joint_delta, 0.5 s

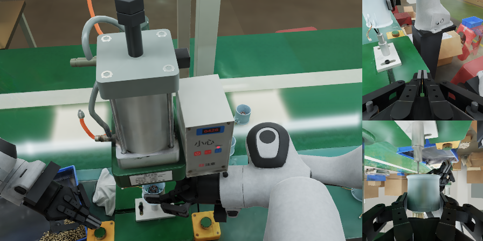R joints 78 -83 -104 -165 152 192 -122, 233 -2 199, 25 94 -24, -97 26 -1, 49. L joints -27 -6 46 -165 -38 111 117, 200 148 121, -36 -77 -53, -91 42 0, 1. Camera -147 -20 844, 66 -8 -75, -12 -99 0

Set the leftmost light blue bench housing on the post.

R540528495517502474513460 L500500500500500500500499
